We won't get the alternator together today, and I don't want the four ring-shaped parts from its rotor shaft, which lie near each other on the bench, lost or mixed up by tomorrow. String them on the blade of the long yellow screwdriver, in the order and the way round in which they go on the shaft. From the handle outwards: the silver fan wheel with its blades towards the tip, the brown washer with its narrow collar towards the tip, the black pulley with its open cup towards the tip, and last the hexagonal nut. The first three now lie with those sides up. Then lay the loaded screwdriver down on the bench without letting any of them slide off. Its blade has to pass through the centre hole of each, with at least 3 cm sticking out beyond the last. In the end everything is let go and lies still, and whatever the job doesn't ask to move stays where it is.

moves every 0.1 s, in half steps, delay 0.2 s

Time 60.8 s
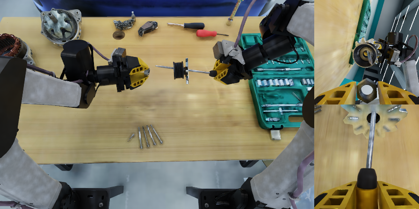C567 R546614322429571497499503600022 L495613325595515527505407536024

R501494503 L522500547515468511490
R501494503 L520496537514474508490
R499494502 L518496529510480506490
R499494502 L528498516509486505490
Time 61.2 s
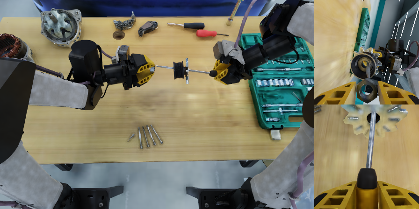C567 R546614322429571497500504600022 L499613330591517537506405531024

R499494502 L532498512509488505490
R499494502 L542500510508484507490
R499494502 L554500510509482508490
R499494502 L544498511510482506490
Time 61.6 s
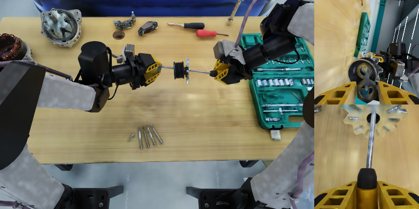C567 R546614322429571497499503600022 L504613330589519541507404528024

R498496503 L531496515510482506490
R500496504 L515496518507484504490
R500496504 L511496518507484504490
R500496504 L504500516505486503514
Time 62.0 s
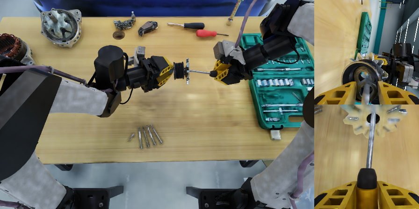C567 R546614321429570497499504600022 L512614329587521544510404526024

R500496504 L503504515502486504511
R500496504 L499506513500488504508
R500496504 L498508512500488504500
R501496505 L475502511497498501500
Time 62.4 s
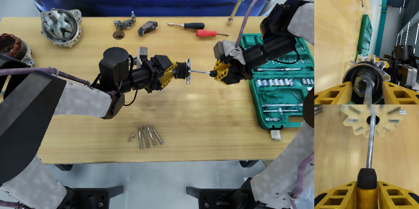C567 R546613321429570497499504600022 L514615330585522548510404526035

R501498503 L452496512496506495500
L431492511495510493539
L414488513494512490539
L414486506495514488519
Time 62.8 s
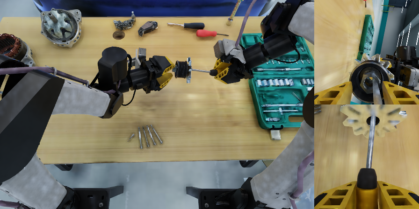C567 R546613322429570498500503600022 L509616331586523546510405529055

L421484501498514487500
L448486498499512490500
R500518500 L461490496500508493500
R500534500499500502490 L464492498499506495500
